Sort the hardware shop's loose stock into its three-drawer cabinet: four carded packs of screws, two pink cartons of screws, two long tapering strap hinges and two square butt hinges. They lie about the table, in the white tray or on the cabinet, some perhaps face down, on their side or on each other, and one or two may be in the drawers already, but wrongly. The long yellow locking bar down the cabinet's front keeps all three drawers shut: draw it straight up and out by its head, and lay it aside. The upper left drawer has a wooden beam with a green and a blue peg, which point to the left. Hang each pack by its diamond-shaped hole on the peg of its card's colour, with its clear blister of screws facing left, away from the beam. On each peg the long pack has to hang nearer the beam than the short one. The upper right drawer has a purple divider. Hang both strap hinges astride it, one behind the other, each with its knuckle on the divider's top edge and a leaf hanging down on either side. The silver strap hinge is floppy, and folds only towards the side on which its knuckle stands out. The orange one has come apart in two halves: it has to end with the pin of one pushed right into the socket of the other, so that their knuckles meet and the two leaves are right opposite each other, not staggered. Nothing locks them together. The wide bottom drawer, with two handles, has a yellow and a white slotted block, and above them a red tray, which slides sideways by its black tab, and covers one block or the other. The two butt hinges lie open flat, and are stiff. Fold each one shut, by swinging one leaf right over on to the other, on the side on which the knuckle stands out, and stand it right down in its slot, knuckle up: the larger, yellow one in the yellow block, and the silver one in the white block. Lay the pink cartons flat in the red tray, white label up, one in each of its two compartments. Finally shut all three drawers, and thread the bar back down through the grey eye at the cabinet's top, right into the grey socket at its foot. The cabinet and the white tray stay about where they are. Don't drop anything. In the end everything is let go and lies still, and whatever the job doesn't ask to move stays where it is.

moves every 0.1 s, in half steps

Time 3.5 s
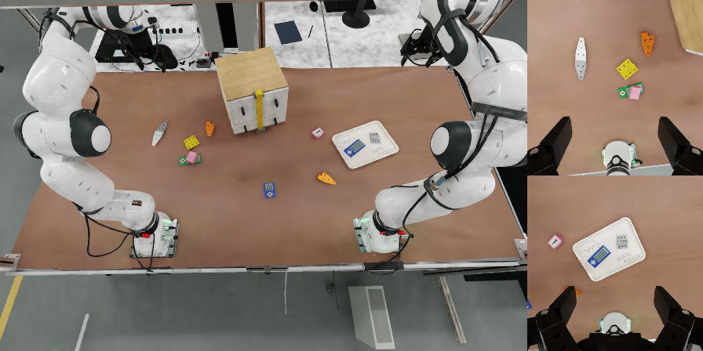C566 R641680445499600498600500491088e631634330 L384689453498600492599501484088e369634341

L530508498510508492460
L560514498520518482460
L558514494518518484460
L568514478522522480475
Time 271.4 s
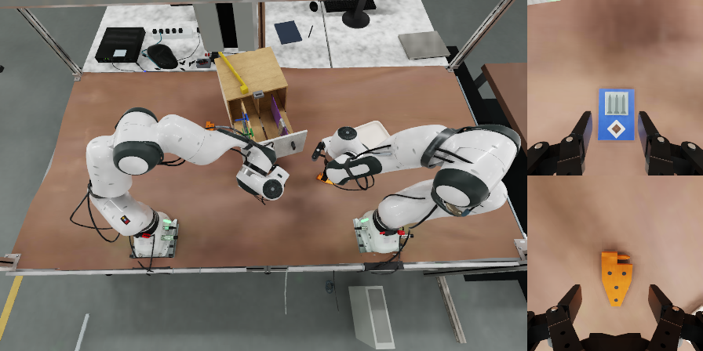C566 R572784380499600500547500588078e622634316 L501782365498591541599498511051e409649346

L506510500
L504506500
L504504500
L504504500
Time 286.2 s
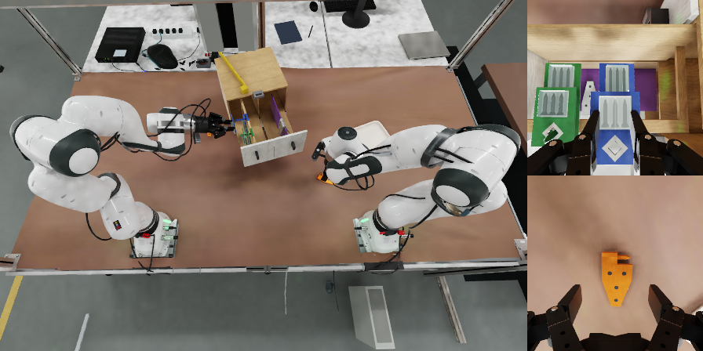C566 R572784380499600500547500588078e622634316 L460741424588540526472500596034e369632331

L514510508
L516514510
L518516512
L518520514
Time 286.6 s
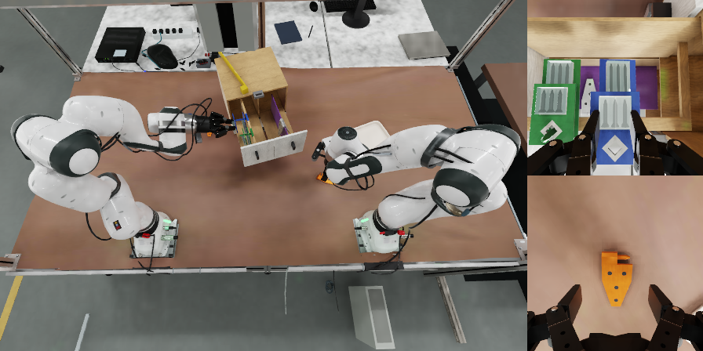C566 R572784380499600500547500588078e622634316 L461741424588540526471500596034e369632331

L522520514
L526520514
L532520514
L500500500500500500490
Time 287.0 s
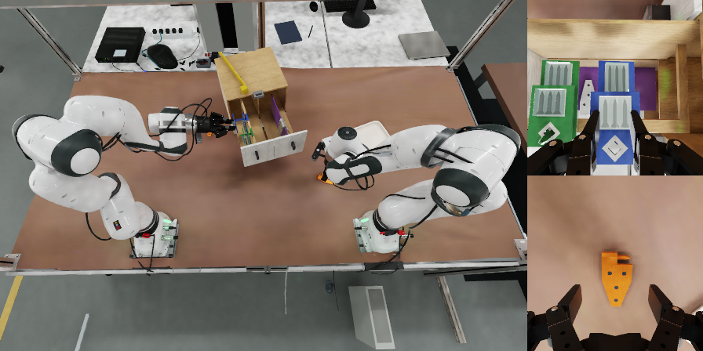C566 R572784380499600500547500588078e622634316 L461741424588540527470500596034e369632332

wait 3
L494500498
L488500496
L488500496
L484502496
L480506496500502502490
L474510496
L470512494500502504490
L478512494
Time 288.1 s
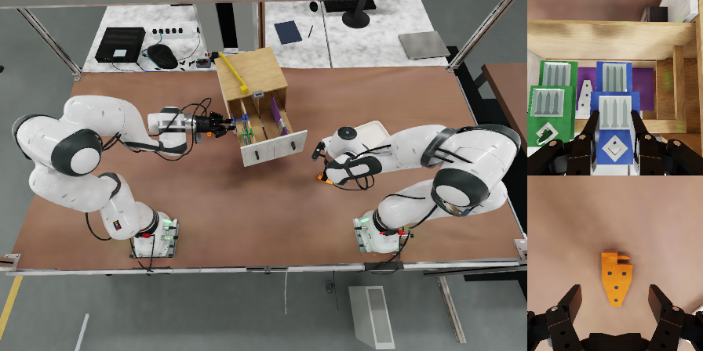C566 R572784380499600500547500588078e622634316 L460741425587540528470501595034e369632332

L486512494500504504490
L494510494500504504490
L498510496500504504490
L498510496500504504490
L498510496500504504490
L498510498
L498510498
L496510498
L496510498
